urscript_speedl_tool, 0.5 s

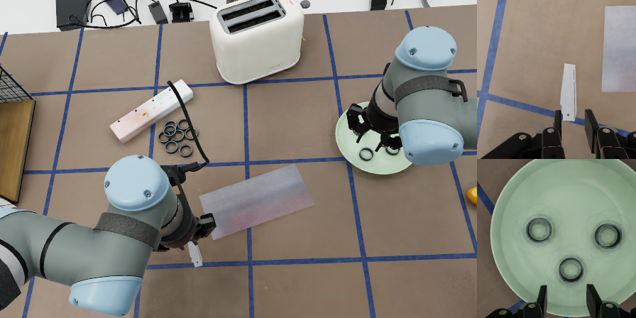R 248 739 380, 0 100 1, 85 1 -53, 41. L -146 733 163, 0 100 0, 95 0 32, 26. Camera 813, -5 90 42, 100 6 0

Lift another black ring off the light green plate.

speedl(in_tool([-0.001, -0.001, 0.006, 0.00, 0.00, -0.01]), a=5) # right
rq_move(137) # right
speedl(in_tool([0.000, 0.000, 0.000, 0.00, 0.00, 0.00]), a=5) # left
rq_move(179) # left
